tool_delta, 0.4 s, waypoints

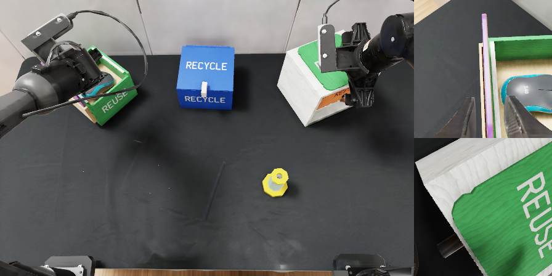R 282 541 413, 0 93 38, -1 -38 93, 98. L -334 529 413, -53 70 47, 66 0 75, 20. Camera 718, -3 90 44, 100 3 0

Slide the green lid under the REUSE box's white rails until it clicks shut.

R500505518500500500501 L500500500500500500501
